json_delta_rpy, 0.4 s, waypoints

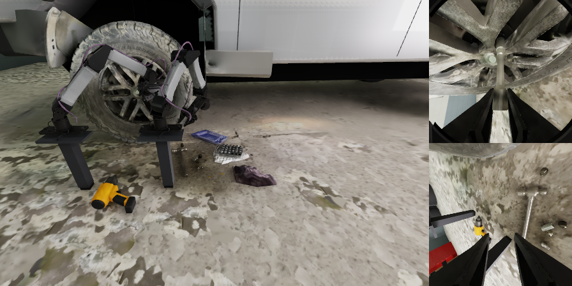R 267 -297 257, -5 63 -77, 21 -75 -63, 39. L 362 -58 422, 76 52 -39, -14 -46 -88, 21. Camera -878 -454 789, 86 -4 -51, -4 -100 0

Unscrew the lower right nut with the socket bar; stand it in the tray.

{"right": {"position": {"x": 0.2, "y": 0.0, "z": 0.3}, "grip": 0.45}, "left": {"position": {"x": 0.9, "y": -5.9, "z": -22.0}, "rotation": {"roll": -2.8, "pitch": -5.9, "yaw": 3.3}, "grip": 0.00}}
